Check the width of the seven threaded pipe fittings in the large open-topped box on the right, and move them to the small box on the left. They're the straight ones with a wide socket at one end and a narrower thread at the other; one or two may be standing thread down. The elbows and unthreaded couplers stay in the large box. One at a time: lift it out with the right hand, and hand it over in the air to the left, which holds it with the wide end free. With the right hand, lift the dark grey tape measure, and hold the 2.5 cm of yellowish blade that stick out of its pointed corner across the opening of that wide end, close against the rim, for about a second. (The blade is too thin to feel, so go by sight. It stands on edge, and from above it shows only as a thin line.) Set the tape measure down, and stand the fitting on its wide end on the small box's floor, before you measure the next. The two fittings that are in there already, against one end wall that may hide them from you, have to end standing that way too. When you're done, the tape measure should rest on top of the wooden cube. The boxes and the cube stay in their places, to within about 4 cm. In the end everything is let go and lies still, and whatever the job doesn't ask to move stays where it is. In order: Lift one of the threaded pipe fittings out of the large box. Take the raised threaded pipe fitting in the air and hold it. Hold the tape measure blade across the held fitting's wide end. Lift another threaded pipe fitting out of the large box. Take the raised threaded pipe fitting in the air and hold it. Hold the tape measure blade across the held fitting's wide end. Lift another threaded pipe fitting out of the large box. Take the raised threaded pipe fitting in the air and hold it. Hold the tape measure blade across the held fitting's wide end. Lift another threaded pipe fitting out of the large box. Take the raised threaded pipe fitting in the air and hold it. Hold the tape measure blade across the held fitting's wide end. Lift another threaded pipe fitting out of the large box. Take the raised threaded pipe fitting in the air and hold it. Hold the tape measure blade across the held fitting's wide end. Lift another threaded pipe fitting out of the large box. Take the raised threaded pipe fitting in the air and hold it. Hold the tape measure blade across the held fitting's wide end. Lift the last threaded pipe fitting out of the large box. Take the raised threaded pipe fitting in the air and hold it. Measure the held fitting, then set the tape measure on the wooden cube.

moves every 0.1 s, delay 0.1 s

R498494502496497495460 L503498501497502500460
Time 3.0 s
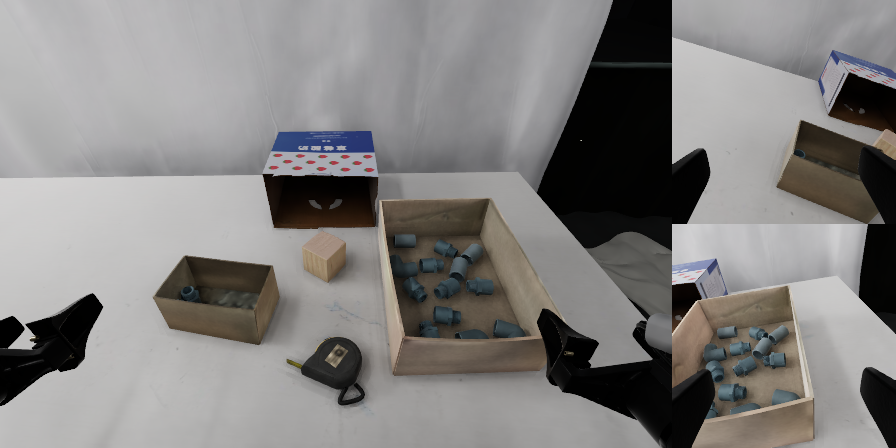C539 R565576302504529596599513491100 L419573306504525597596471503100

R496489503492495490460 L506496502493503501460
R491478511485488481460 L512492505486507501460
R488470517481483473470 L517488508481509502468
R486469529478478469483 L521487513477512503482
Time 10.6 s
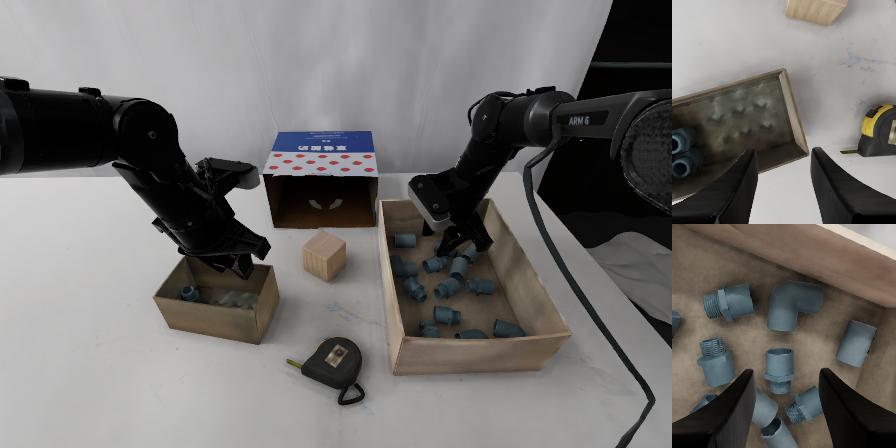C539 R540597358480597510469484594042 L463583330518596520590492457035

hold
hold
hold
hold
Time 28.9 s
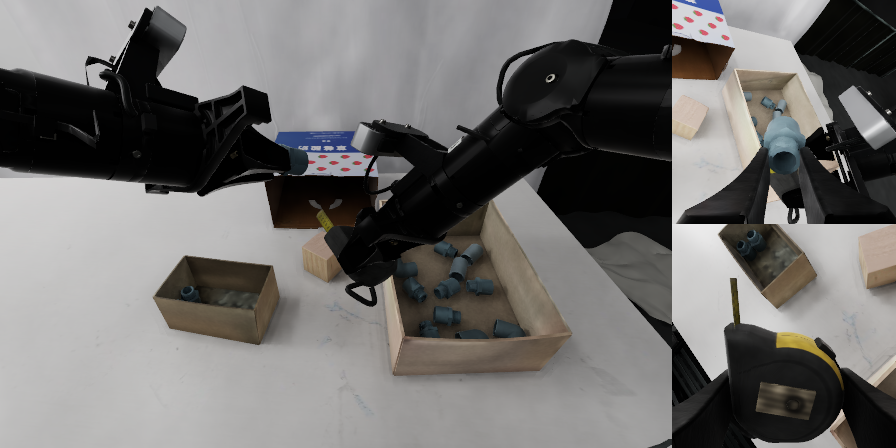C539 R506568315447584512566532568068 L484537321565549558574443464019

R497578491505480469490
R485576497503480470490
R477574501503481471490
R476563505503484477490
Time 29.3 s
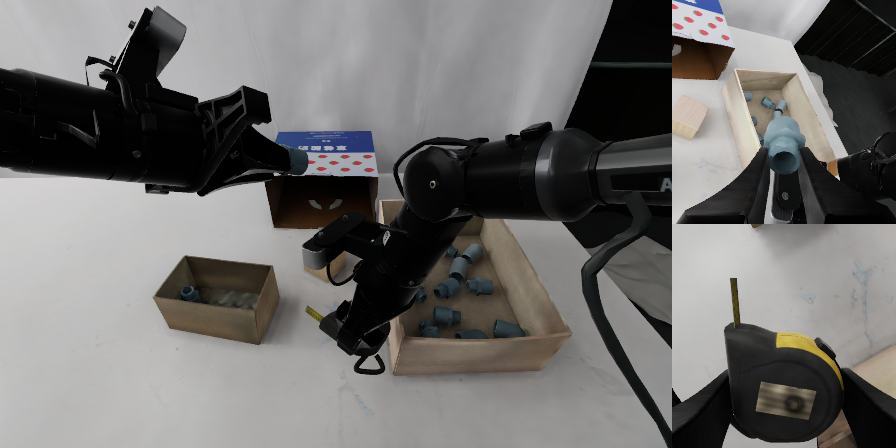C539 R504593310477597504555509583068 L484537321565549558574443464019

R478553509503488484490
R487539509502493491490
R493529508503496496490
R497516506503498498490
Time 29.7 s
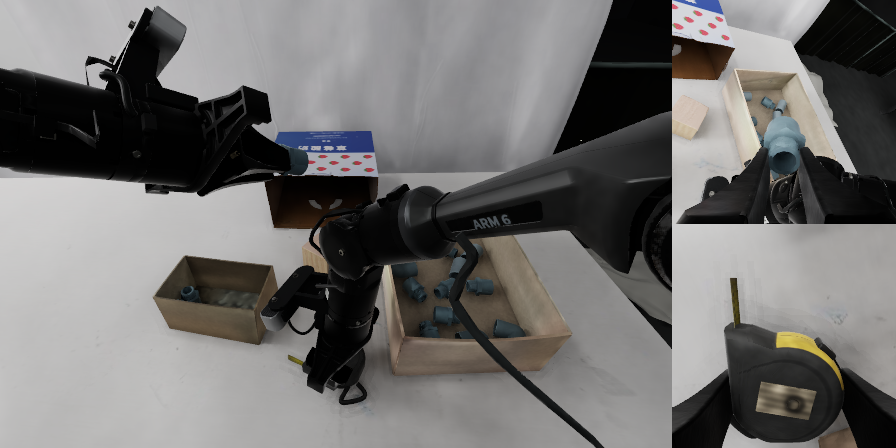C539 R498610310494600502545501589068 L484537321565549558574443464019

R498508506503498499490
R500505503502498499524 L493509503498500505490
R501504503501498499524 L486517507496501510490
R503490503501497498519 L473535512491503519490
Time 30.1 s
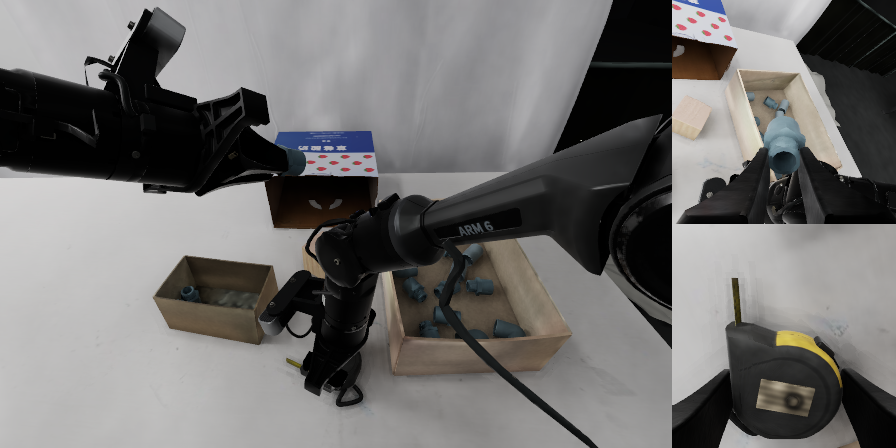C539 R497612311494600504545499589079 L482538322564550558576445465019

R504475503501497498500 L465547516486505525490
R519453511502491497460 L460557519483507530490
R534439518503484496460 L457560520482508531490
R550440529504475494461 L456560520481509531490
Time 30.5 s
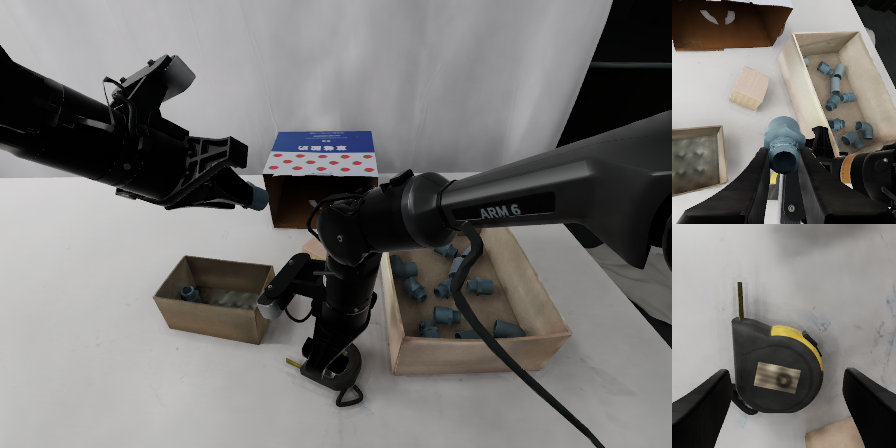C539 R499602313493600506541498591066 L470553327549574547587463468019

R559446536504469493480 L454560521481510531490
R568460541504464492493 L451560522480510531490
R573469543505462491500 L450559521479510531490
R576485544504460491500 L457560522479509527490
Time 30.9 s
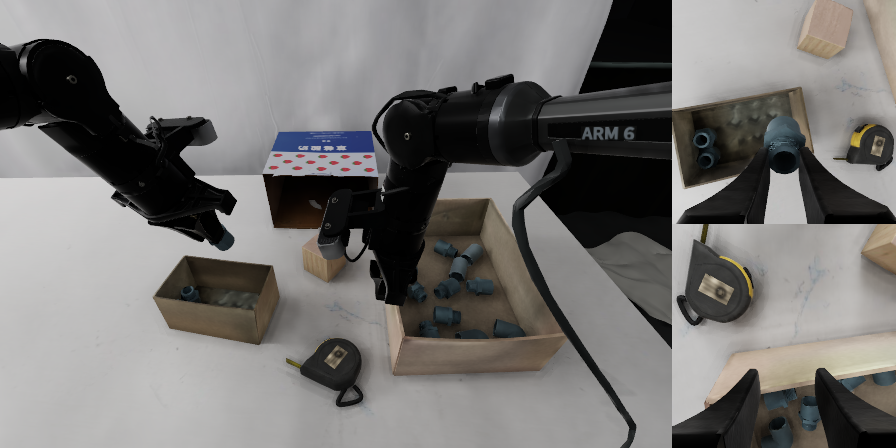C539 R517585327494599509510491599037 L455573334523594524592487464019

R577496545504458490500 L463561523479508523490
R570520541501461491500 L476552520483505515490
R564541537497464491500 L486542516486502509490
R542550523492476493500 L494524509492501504490
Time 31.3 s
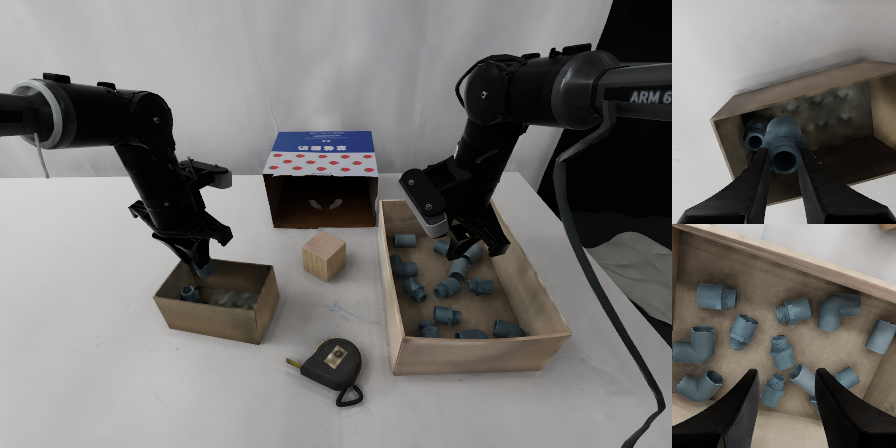C539 R540584342496599511467488594037 L444592342502600503591499458019

R523549514491486495500 L497511503496500502490
R509532506494494497500 L498503500
R504516503497497498500 L498502500
R504506502499498498500 L498502500
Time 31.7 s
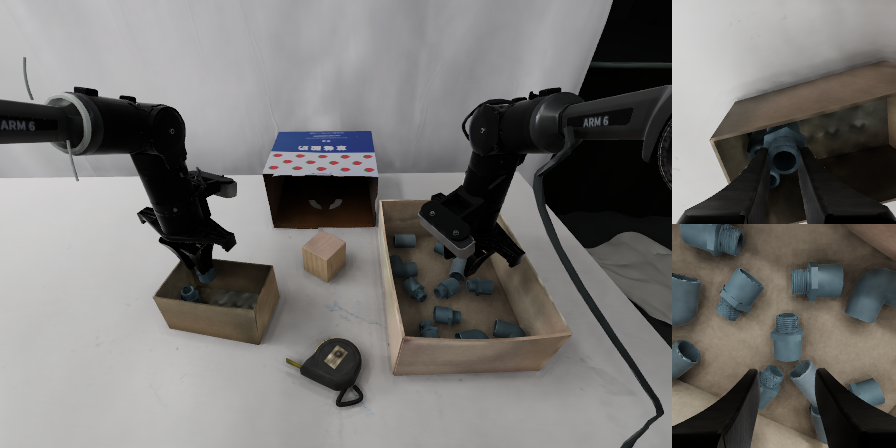C539 R547598346498600503453497588037 L443596343501600499591499457019

R504503501 L498502500
R504504501 L499502500
R504504501
R503503501
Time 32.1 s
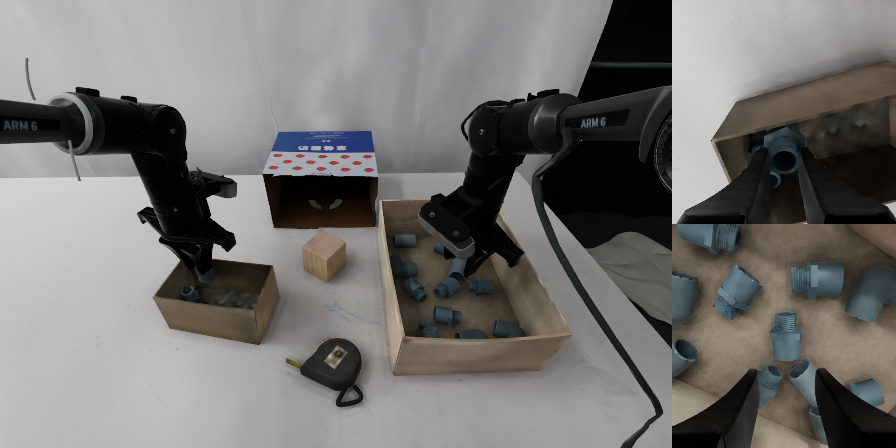C539 R548598346499600503453497588037 L443596343500600499590499457019

R502502500
hold
hold
hold
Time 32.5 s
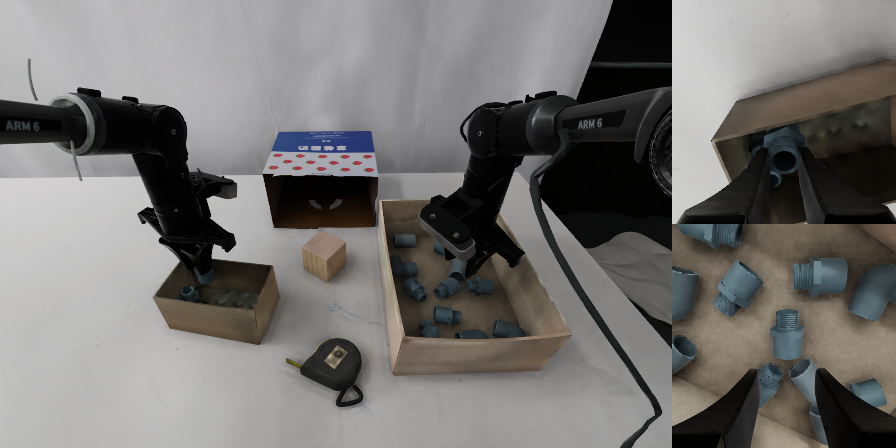C539 R548599347500600502452498588037 L443596343500600498590499457019

R501510501 L499514500
R501519502 L499527500501499499490
R501531501 L498535500
R501539498 L499535501
R501535497 L500523501
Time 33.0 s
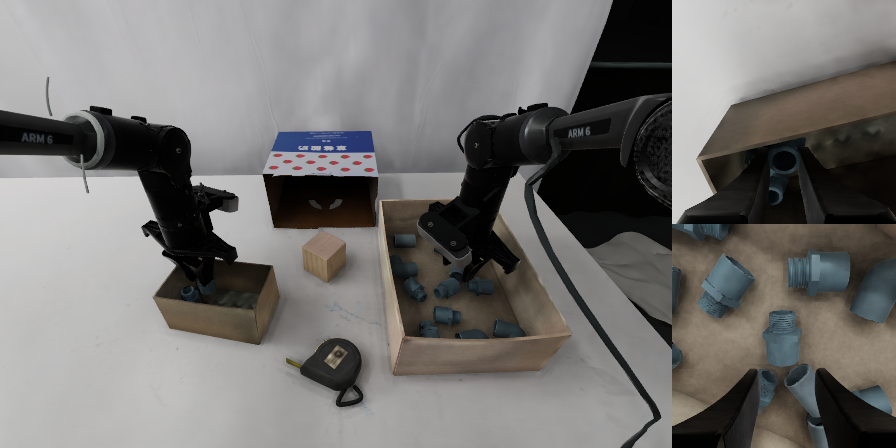C539 R549605348500600503452497588037 L442604343499600497591499458019

R500528497 L501511501
R499516497 L501504501
R499508496 L501503500
R499504495 L501503500
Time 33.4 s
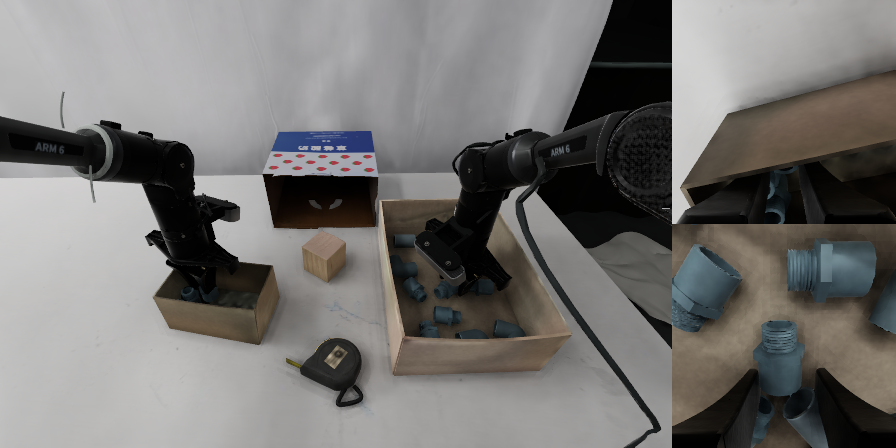C539 R549613349500600504452497588037 L442607343499600498591500458019

R499503495 L501503500
R499502495 L501502500
R499501497
R499500498500500500463 L501501499500500499514
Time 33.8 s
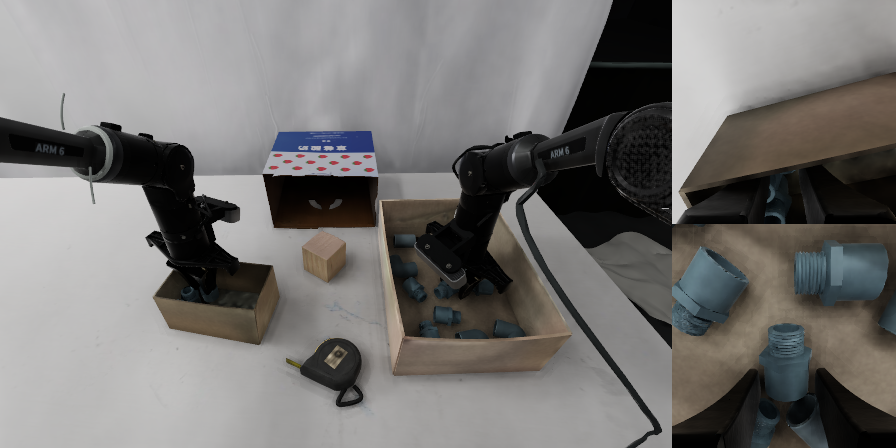C539 R549613347500600502452498588037 L442608343500600499591500458019

R499500499500500500463 L501500499500500499508
R499499500500500500478
R499499500500500500478
R499499500500500500478
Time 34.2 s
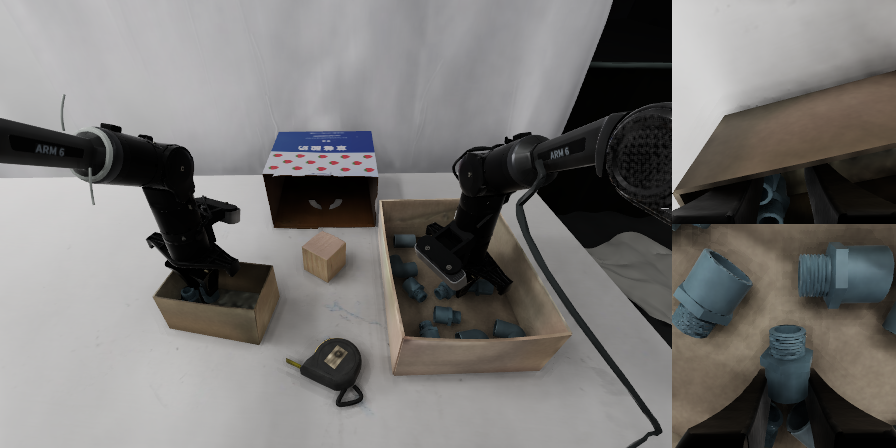C539 R549614347500600502452498588023 L442608343500600498591499458026

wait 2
R500489501 L500487499501500500500
R500478501 L501475497502500500500
R493456499501500502490 L502452499508501500508
R487438496501501503490 L503434502513502500508
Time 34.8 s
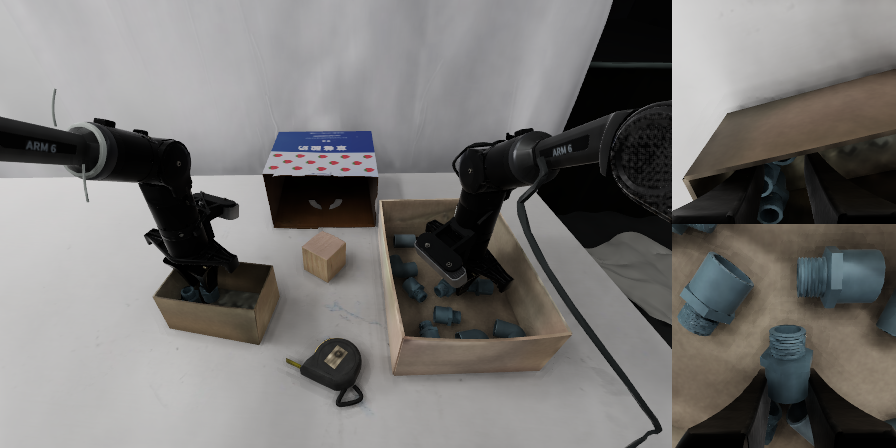C539 R549610347500600503451498587023 L442604343501600501591499458028

R470433490502501507490 L507444519525507500505
R455435484503502510490 L511462533535512501500
R440445479503502513490 L520477539541517501500
R432453476504503515490 L528482539543521500500
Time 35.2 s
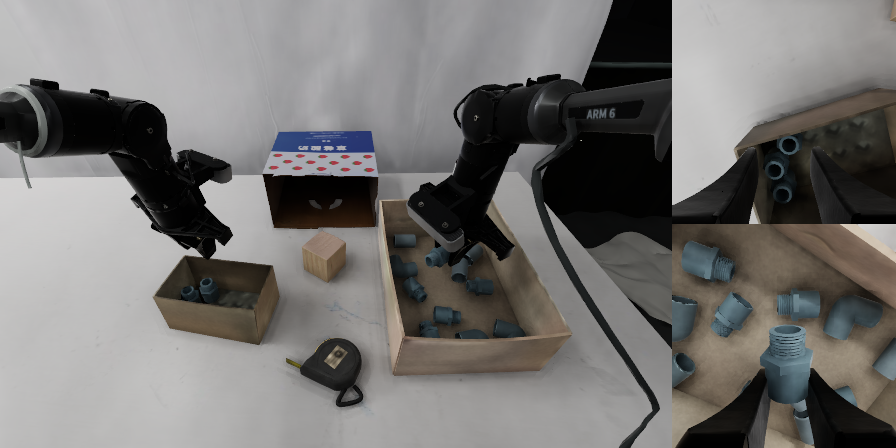C539 R539590345493600507452491587023 L444589349503596528587511452034

R428466475504503516490 L541479530542525496500
R425476476504503517490 L551476521541529493500
R438488480503503515490 L561474504538532490500
R451497485503504513490 L568473490536535489500
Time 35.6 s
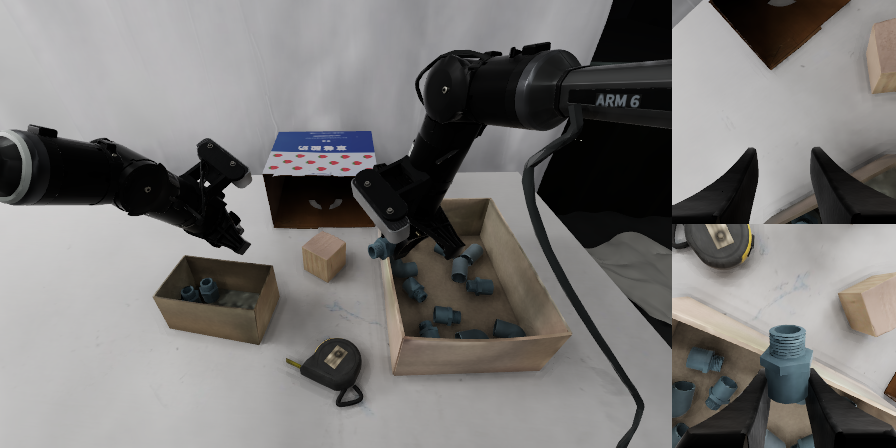C539 R515580336478597511454479587023 L456585358520575563573532440034

R473499493502503508490 L571473470531537485500
R487498498501503504490 L574475455526539482500
R496497501501502502490 L568477440520538480500
R498497501 L562479431515536479500
